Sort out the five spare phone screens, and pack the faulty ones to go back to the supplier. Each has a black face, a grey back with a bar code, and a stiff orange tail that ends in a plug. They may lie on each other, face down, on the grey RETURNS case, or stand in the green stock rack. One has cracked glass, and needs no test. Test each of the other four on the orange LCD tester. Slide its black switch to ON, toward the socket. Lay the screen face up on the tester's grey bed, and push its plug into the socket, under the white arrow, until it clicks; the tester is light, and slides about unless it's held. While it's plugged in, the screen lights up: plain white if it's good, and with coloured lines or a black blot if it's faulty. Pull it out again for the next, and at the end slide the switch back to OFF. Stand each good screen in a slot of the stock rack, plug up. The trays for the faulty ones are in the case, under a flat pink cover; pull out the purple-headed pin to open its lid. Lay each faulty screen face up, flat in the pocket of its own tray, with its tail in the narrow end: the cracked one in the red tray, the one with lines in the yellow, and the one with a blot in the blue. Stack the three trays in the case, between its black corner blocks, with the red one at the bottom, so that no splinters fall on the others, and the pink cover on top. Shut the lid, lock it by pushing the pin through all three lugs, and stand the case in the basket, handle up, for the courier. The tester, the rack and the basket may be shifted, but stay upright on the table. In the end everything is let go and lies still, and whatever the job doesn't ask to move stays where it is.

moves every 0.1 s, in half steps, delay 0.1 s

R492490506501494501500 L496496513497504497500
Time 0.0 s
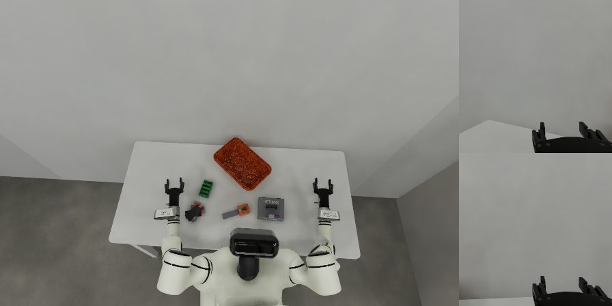C561 R609815384510488599599506490061e580779286 L420818388494492599599484505062e433774291

R486480512501488501500 L493492529497508494500
R471466519501476501500 L483476547493516493500e427464517
R461462521501468501500e523492502 L488466563488524492500
R448460523494458500500e530490498 L488444563483532492500
R441452525490452502500 L491436557476534494500
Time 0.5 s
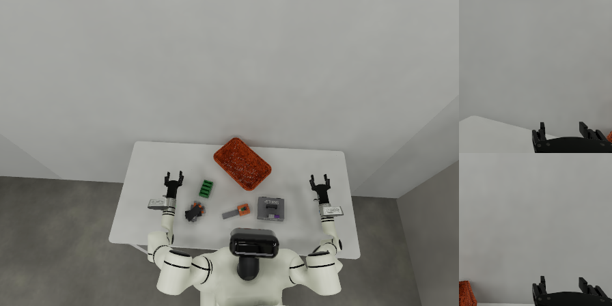C561 R601808388490488599599510511061e583778285 L421814398508500600596475492062e419765294

R443466515484456496500 L505428532470532497500e387372510
R444480508479458497500 L509428514469528501500e407368501
R449490502473462494500 L519444479465528506500
R453494497471466493500 L519450465465524511500
R459500494468470490500 L528454449464520513500
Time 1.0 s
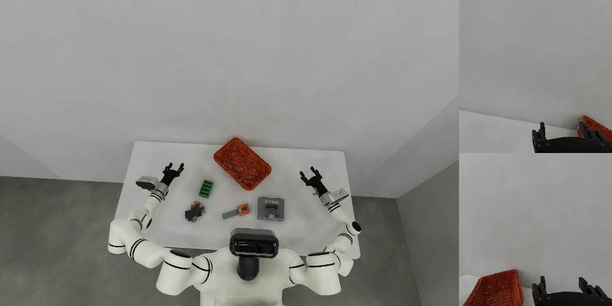C561 R584802391453505588587518546061e591775285 L426801400535528590590465476062e396734297

R461506491466474490500 L529460440464516515500e477374478
R466504493464480489500 L529472431465512517500e488392472
R466502493464482489500 L524486424467510521500
R464498491466484487500 L524496427467508521500
R463498490466486487500 L525494435471508522500
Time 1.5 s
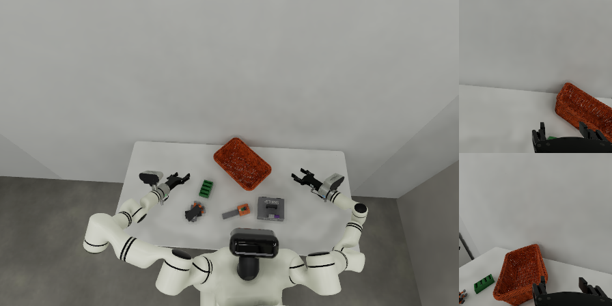C561 R573804388438536570578531554061e599769286 L436795382540559570591468476062e392706294

R459496489467490486500 L519502447475508524500
R456494486467492486500 L517508456478506523500
R450490483468492487500 L513510471480504525500
R445490479467492488500 L510514477482504525500
R444490472467494486500 L513510495487502523500
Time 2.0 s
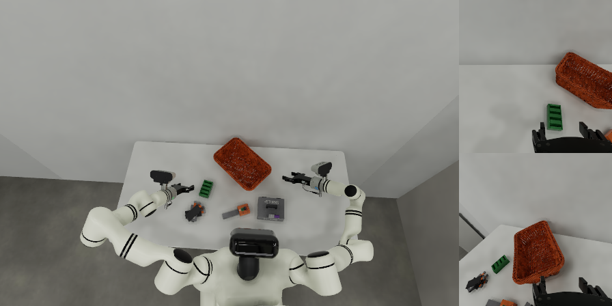C561 R559803383438563546578543546061e604760294 L440798370526582551596484477062e396695298

R442490468467494486500 L517508502490502523500
R446494461467496483500 L522504512489500520500
R449496455467498480500 L526502516489496517500
R459496451468500476500 L533500517488492513500e533520558
R467498447468504473500 L540500513486492512500e538522559
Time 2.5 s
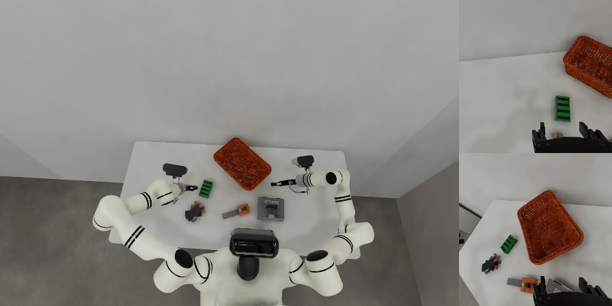C561 R546803372449583521585544530061e603752306 L444799372509590543598499483062e403697309

R481500444472506468500 L546506494482488508500
R494500442475508466500 L552506483477486504500
R511498444477512463500 L559508460472488501500
R524496448480516457500 L563510441465486500500
R530492459487514461500 L560510427463490499500
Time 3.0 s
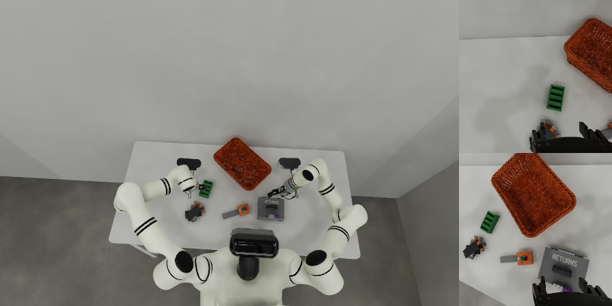C561 R546804357476597504597523511061e597745317 L454801367500597525600501495062e412700320

R530488471493512466500 L553508426466494498500
R528492479496510475500 L536506438473496500500
R519492488499506483500 L525502455480498501500
R510496495500504492500e502480507 L512500478490500499500
Re504484504 L507500493
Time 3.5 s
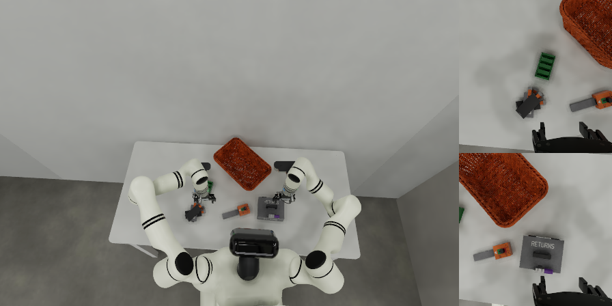C561 R553803351500600500600500500061e592740323 L463802352500600501600500500062e420702326

R502498504
hold
hold
L518514498500496497493
L537528496501492493493
L565554498502488489495
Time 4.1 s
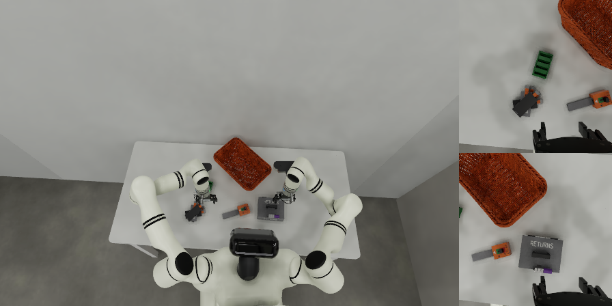C561 R553802351500600500600500500061e593738323 L466804352502600501600498502058e422704327

L586572501502482486500
L603580500501482482500
L605582499501484482500
L602582499501482482500
L603580498501482482500
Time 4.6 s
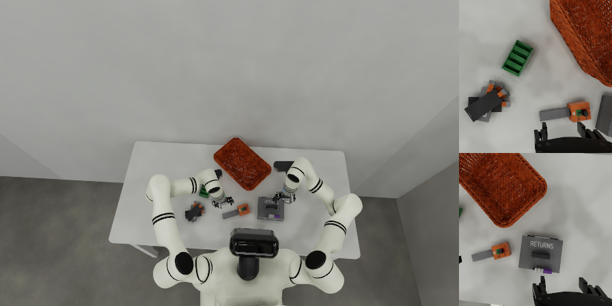C561 R553802351500600500600500500061e593738323 L490823354517598506596482522055e432718333

L589568498498490487500
L576556497498496493500
L548542501
L528534499e522542494
L510520501e507530493
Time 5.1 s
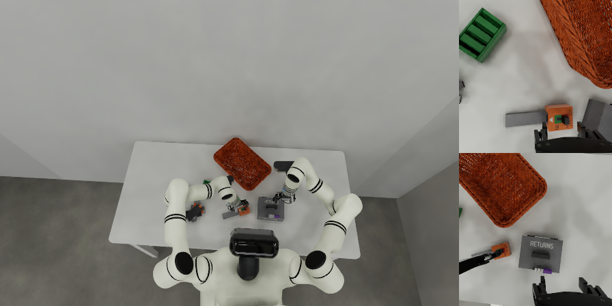C561 R553802351500600500600500500061e593738323 L505835355523597508593475528055e442730334

L501510493
L500502497
hold
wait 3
L501510499
L501520499
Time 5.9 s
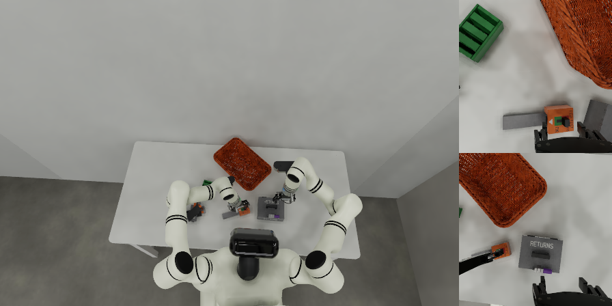C561 R553802351500600500600500500061e593738323 L506838355523597507593476528055e443734333

L501524499
L503522500
L506520503
L506520503
L504512498
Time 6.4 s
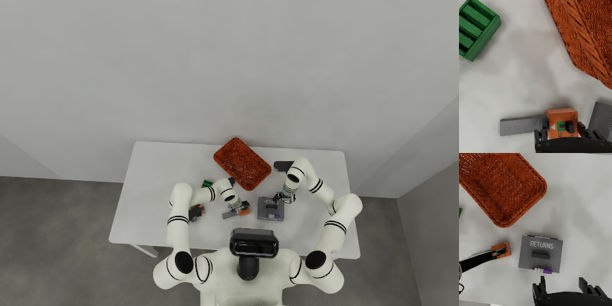C561 R553802351500600500600500500061e593738323 L507843356523597507593476527055e445737332

L503504497
L500500500500502500470
L500500500500502500470e496508496
L500500500500500500480e496508496
L499502499500500500494
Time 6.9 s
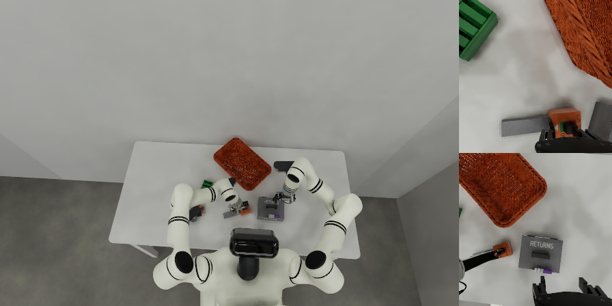C561 R553802351500600500600500500061e593738323 L507843356523597507593476527032e446739332

L499502499500500500494
L499502499500500500494
L499502499500500500504
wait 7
R500508494500486500470 L499502499500500500514
R498518490500472500470 L499502499500500500513
R498534485500450500481 L500500500500500500510
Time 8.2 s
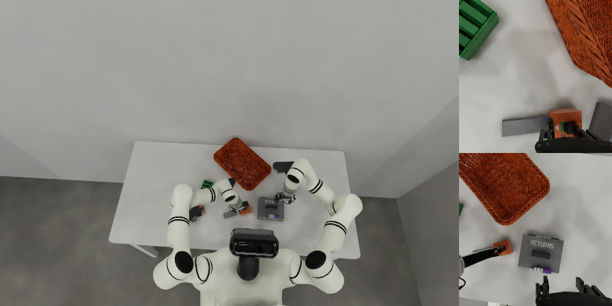C561 R553804351501600500600499507043e593739322 L507844356523597507593476527038e445739332

R495546482500432500500 L503498503
R494552480500424500500 L499482501
R492554482500422500500 L493464502
R492554482499422501500 L510456501500502497500
R492554482499422501500 L525456499500504497500
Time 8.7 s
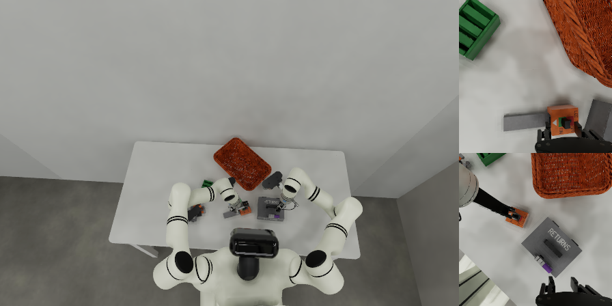C561 R552816346501600501574499567033e595743319 L507839355524597507593475527044e444738332

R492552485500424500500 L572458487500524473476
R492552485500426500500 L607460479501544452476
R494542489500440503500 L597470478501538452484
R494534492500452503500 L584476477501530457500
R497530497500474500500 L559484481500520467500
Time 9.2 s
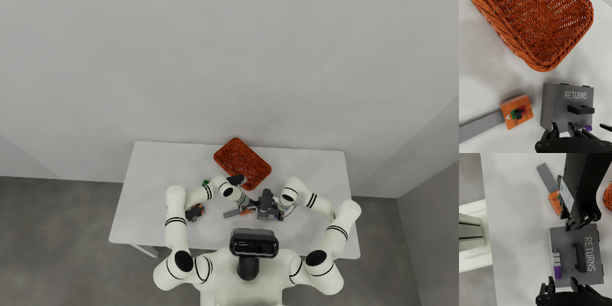C561 R551828343500600501518499598033e596746317 L528829351552585498585448498021e441741330

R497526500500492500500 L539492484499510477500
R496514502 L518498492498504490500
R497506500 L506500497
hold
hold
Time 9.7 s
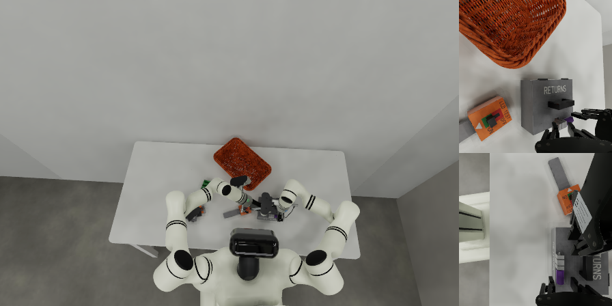C561 R551832343500600501511499599033e596748316 L534828349563578493577437492021e441747327

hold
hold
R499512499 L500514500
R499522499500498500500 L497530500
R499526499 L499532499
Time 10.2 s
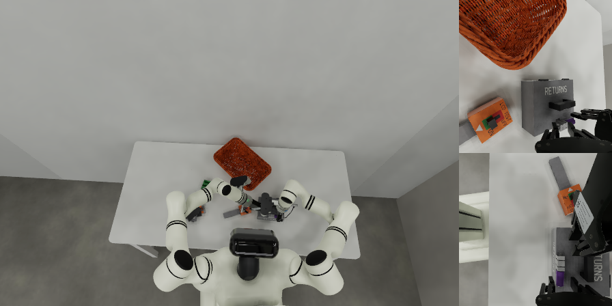C561 R551834343500600501511499599033e596748316 L534829349563578493577437492021e442748327

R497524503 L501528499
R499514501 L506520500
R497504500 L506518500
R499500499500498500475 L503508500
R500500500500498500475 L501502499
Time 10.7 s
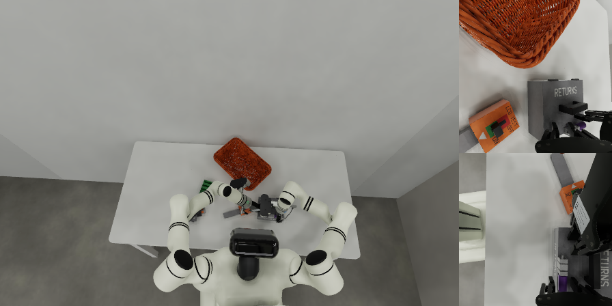C561 R551838343500600501510499600023e595750315 L534835349563578493577437492021e444752325

R499500501500500500485
R499498501500500500495
R500498500500500500495
R500498500500500500494
hold
hold
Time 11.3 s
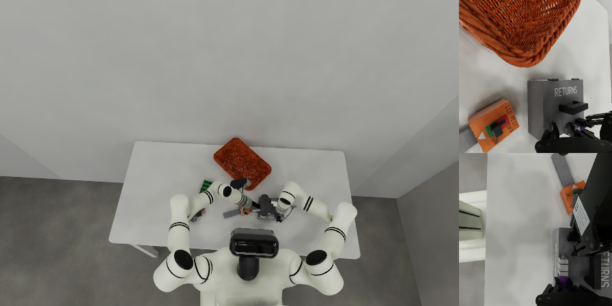C561 R550838343500600501509499600014e595750315 L535835349563578493577437492021e445752325

hold
hold
hold
L500504500
L500504500
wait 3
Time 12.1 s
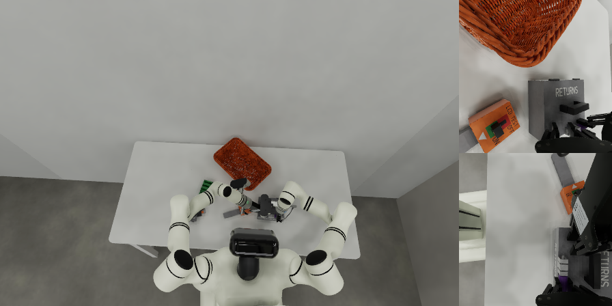C561 R551838343500600501510499600014e595750315 L534836349563578493577437492021e445752325

L500504500
L500506500
L500510500
L499510499
L494510497e493496502
L494508497e493496502
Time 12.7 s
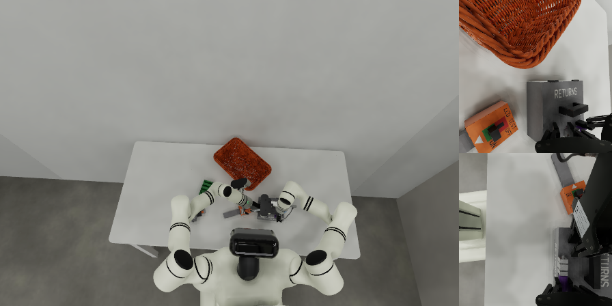C561 R551838343500600501510499600014e595750315 L536836350564577494576436493019e446753324

L491508497
L491508497
L491510497
L491510497
L491510497
R510500498 L491508497
R521500498 L491508497
R528502499 L491508497
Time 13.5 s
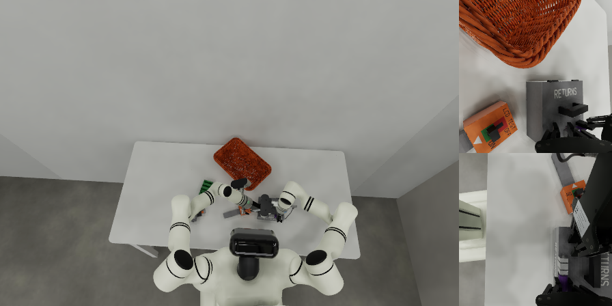C561 R552838343500600501509499600014e596750315 L536836350564577494576436493018e446752325

R530502498 L491508497
R528502496 L491510497
R528502496 L491510497
R525500496 L491510497
R523500496 L491510497
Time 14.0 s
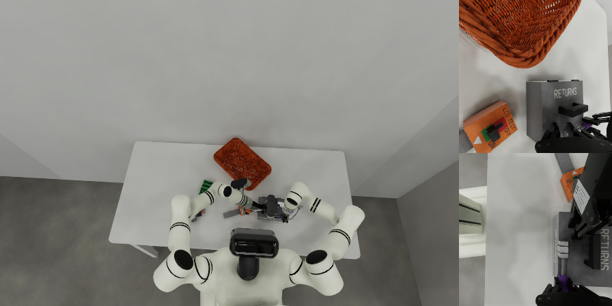C561 R558838342500600501510499600014e600749312 L536836350564577494576436493018e446752325

R513502498 L491508497
R506502500 L491506497
L491506497
L491508497
L491510497
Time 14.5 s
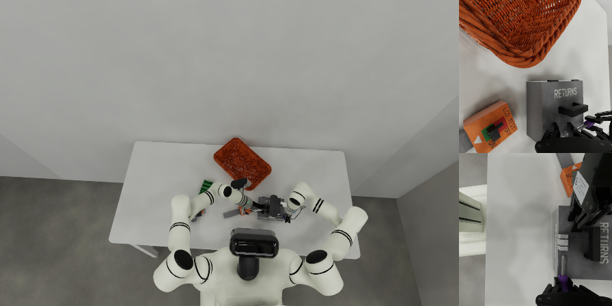C561 R561837342500600501510499600014e602748310 L536836350564577494576436493018e446752325

L491510497
L491510497
L491508497
R523496496 L482496502
R546490494500498497490 L473484505
R587494488498494487490 L464464510
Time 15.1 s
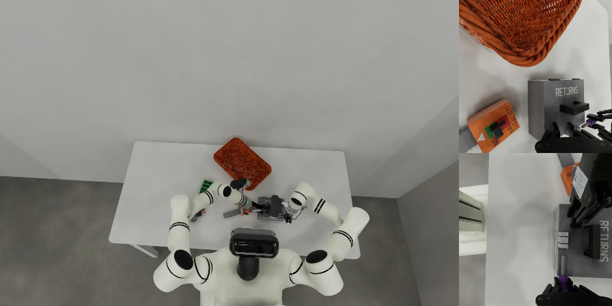C561 R563837342500600501509499600014e604747309 L534835349563577493577437492019e444751325

R613498485498490482490 L459450509
R614510480498490482490 L461458507
R601520482499492486490 L470468505
R567542486500496492490e512518467 L485482502
R542558490e498534476 L494494503
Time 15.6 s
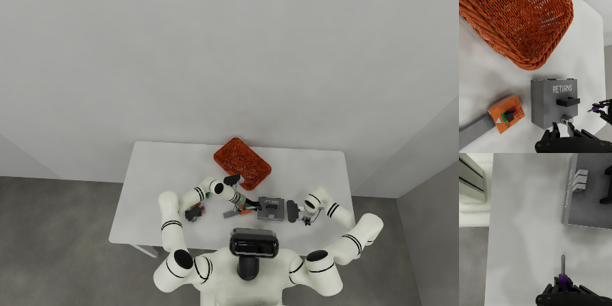C561 R587839339512599501500499600014e611743302 L526826350563578493577437492019e435746326

R512552492
R506536497
R501524501
R500522500
R499514499
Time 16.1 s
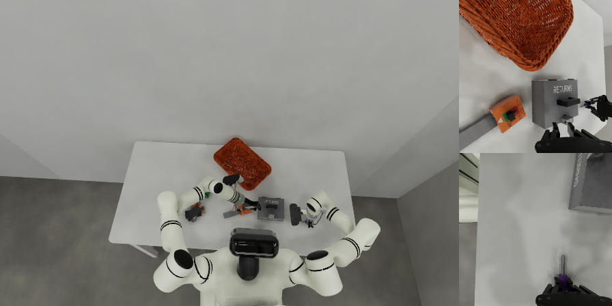C561 R592849338513599501500499600014e610748299 L526826350563578493577437492019e434745326

R499506499
hold
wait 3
R499500499500500500517 L476500499
R500500500500500500517 L450500500
R500500500500500500514 L442504504
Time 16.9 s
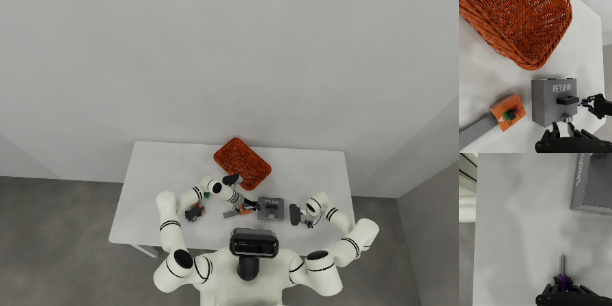C561 R591850338513599501500499600027e610749299 L522826350563577493577437491019e432745326

L451502503
R503490500 L475500501
R503478503 L489502500
R497456506
R493442507
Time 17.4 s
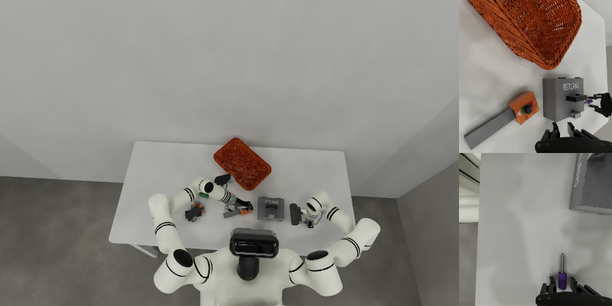C561 R591846338513599500500500600030e611746300 L516826350563578493577437492019e427745324

R479422508503492500500
R469404507504484498500
R442432506510452498512
R427468505515426498512
R412490503515414495507e486520509
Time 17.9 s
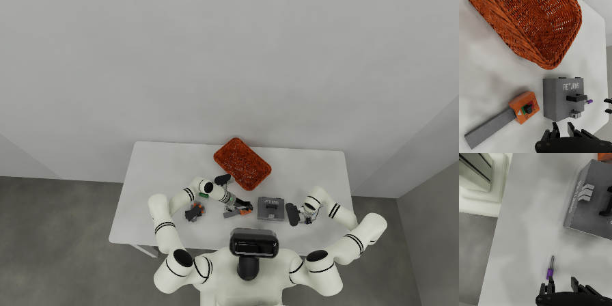C561 R582831339512599508476495597037e612740303 L516826350563578493577437492019e426745323

R410494512519412491500e477530516
R404500506519410488500
R404498509521412484500
R406494513522414479500
R404494512523416478500
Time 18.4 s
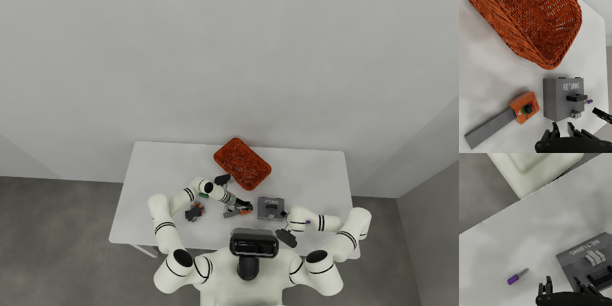C561 R560830341508594532413491548041e605746308 L516826350563578493577437492019e426745323

R414498510518440484500e433544531
R422504507511462488500e436548519
R452518502505482494500
R475526501501494499500
R493516502
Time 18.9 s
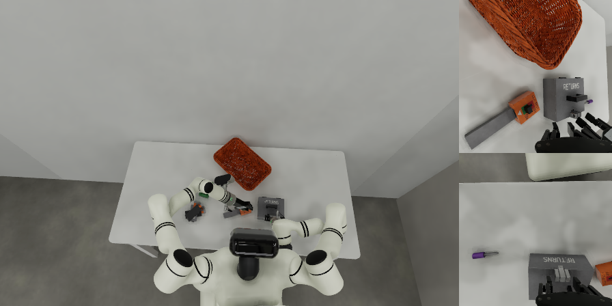C561 R544833343504589545400500509041e592754315 L516826350563578493577437492019e426745323

R497504500e501512490
Re504508490
hold
hold
hold
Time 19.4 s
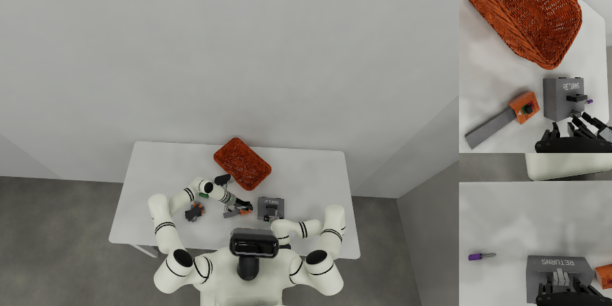C561 R543834343504589545400500509041e591756313 L516826350563578493577437492019e426745323

R502506504
R499514507
R499518507
R499516507e505518480
R499510504e504516481
R499506499
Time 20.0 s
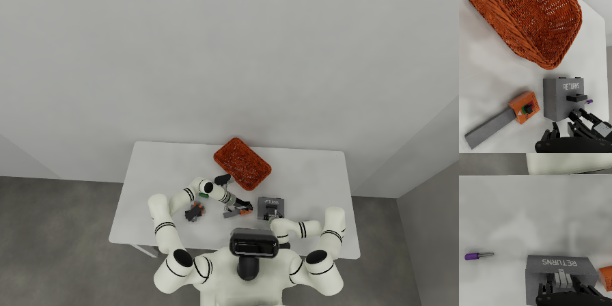C561 R544837345505589545400500509041e592758312 L516826350563578493577437492019e426745323

R499502499500500503477
R500500500501500501477
R506490500489500500485
R510482498479500502491
R514474499475500504491e522458518
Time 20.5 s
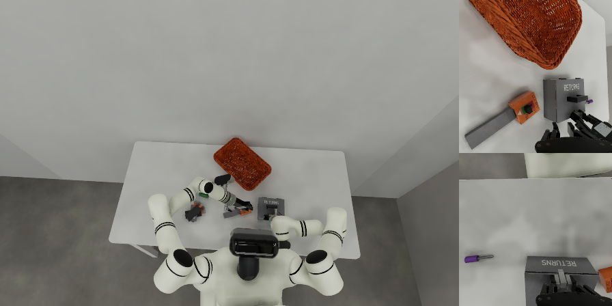C561 R544836344503592540400499510027e593756312 L516826350563578493577437492019e426745323

R520472499473500502491
R524466498465502503490
R527460498456502503490
R530456498453502503490
R530456498453502503490
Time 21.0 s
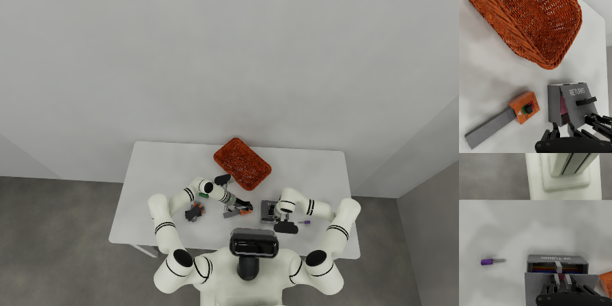C561 R548828342500600507400499509027e596744318 L516826350563578493577437492019e426745323

R530458495449504505490
R528460493445504506490
R525466491446504505490
R519472491449502505490
R511482491465500503490
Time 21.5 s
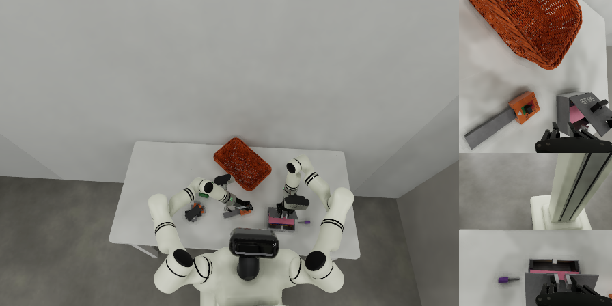C561 R557819339495592460400499510027e587736326 L516826350563578493577437492019e426745323

R501486493477502501490
R498492496489500500490
R497498497
hold
hold
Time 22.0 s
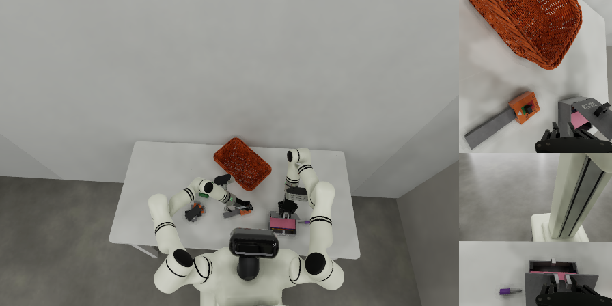C561 R558817338494585448401499510027e574736331 L516826350563578493577437492019e426745323

hold
R503500500500500500515
R503500500500500500515
R501500501500500500512
hold
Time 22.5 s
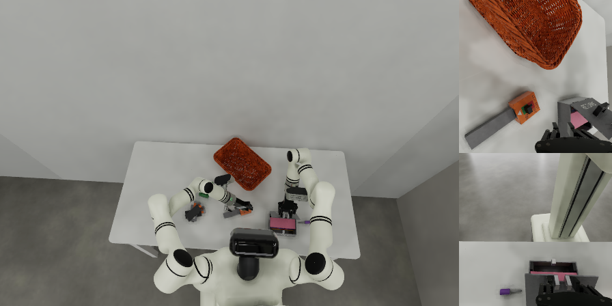C561 R558817338494585448401500510040e574735331 L516826350563578493577437492019e426745323

hold
hold
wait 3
R500486500504500498500
R501474499508500500500
R501480476534500499500
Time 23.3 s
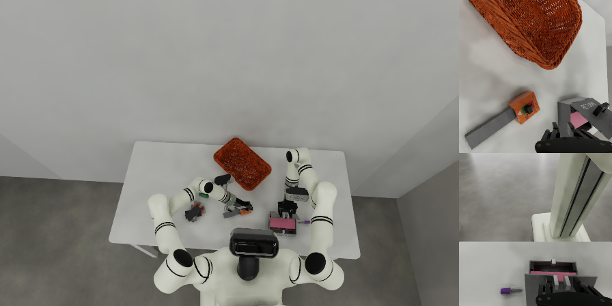C561 R557815338495586449400500510041e578735330 L516826350563578493577437492019e426745323

R503494459551502495500
R504498455545500498500e625492430
R505508450549500497500e606494427
R505520453552500497500
R505530477540498499500
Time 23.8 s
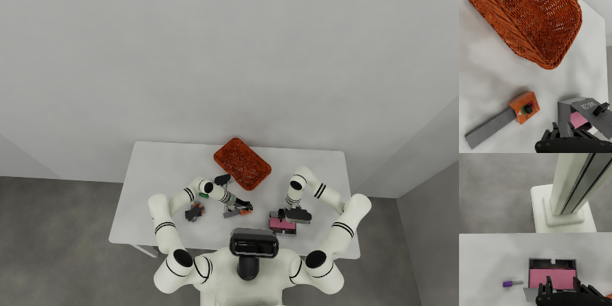C561 R556815331498599483401500511041e601733319 L516826350563578493577437492019e426745323

R506536500527498498500
R502518521514500499500
R500500527
R503488541
R503482547
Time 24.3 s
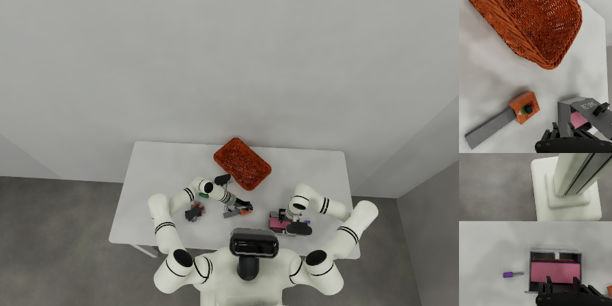C561 R558819333500600499400500509041e606735313 L516826350563578493577437492019e426745323

R502480551
R505482551
R503488552
R503494552
R500496544
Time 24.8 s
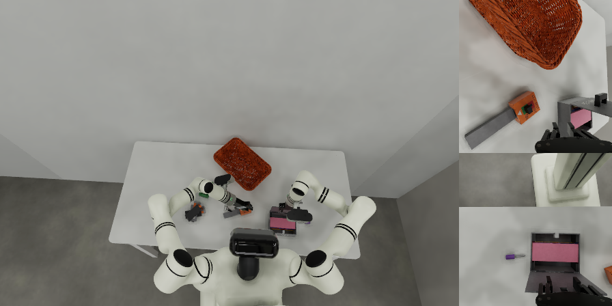C561 R559816347500600500400500509041e603732317 L516826350563578493577437492019e426745323

R499498537
R494496497
R490492464
R500488459500512500520
R510486471500524500520
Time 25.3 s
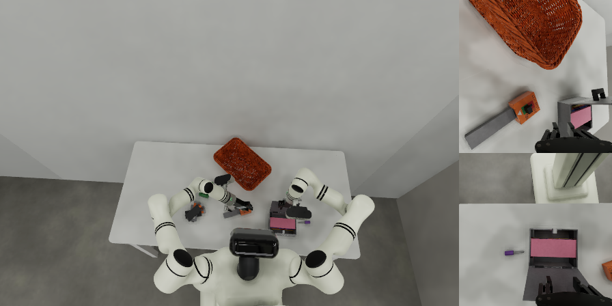C561 R558815345500600500401500513048e603732317 L516826350563578493577437492019e426745323

R512492481500552500513e514514483
R512498484500578500500e511522483
R509502481499586501500
R511502483499590501500
R512502484500592500500
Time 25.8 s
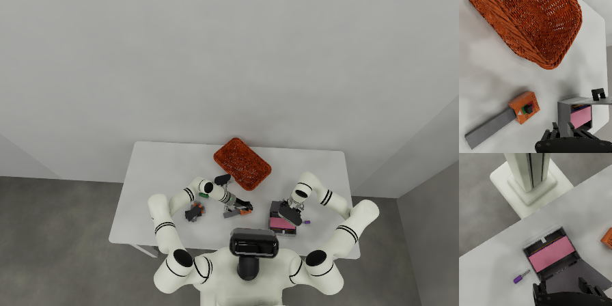C561 R561813341499600500426499567060e606734314 L516826350563578493577437492019e426745323

R511500483500592500500
R511504480500588500500
R510508477500586500500
R508542480499560501500e502548472
R507576484499538501500e496564466
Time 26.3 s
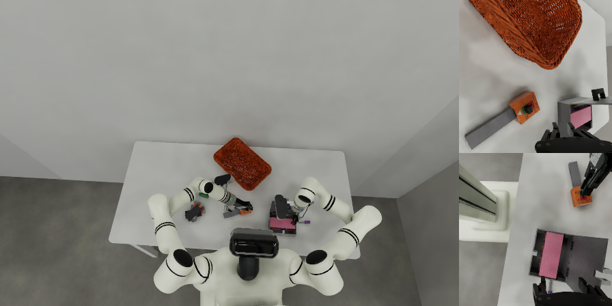C561 R563815337500600501497499600060e607739310 L516826350563578493577437492019e426745323

R504594481497520500500
R499596486
R497570497
R497546503
R497522506
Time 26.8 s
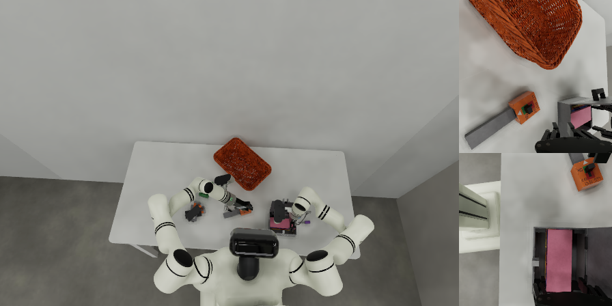C561 R565835335501600500509499600060e606751304 L516826350563578493577437492019e426745323

R497508500
hold
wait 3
R498508496
R498516490
R498520493
